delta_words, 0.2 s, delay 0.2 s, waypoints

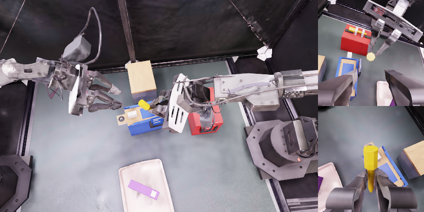R -21 514 241, -64 75 14, 22 0 98, 9. L -108 453 244, 83 56 1, 23 -32 -92, 40. Camera 732, 0 90 44, 100 0 0

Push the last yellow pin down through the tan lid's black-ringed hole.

R left 5 up 6 near 4 ccw 1 tipleft 1 close 9 L right 3 up 3 near 1 cw 1 close 1
